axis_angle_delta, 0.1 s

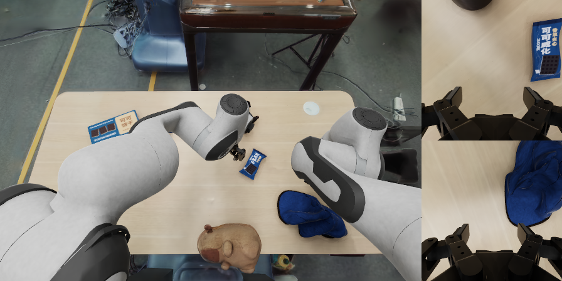R 464 -348 144, -7 0 -100, -96 28 7, 69. L 542 -63 93, 0 0 -100, -60 -80 0, 85. Camera 238 -24 892, 39 2 -92, 5 -100 -1

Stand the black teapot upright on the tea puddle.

right position: 4.6 4.2 -0.6; rotation: 0.15 0.42 0.89 5.1; gripper: 6.3
left position: 0.7 6.2 0.6; rotation: -0.10 0.00 -1.00 4.5; gripper: 8.4
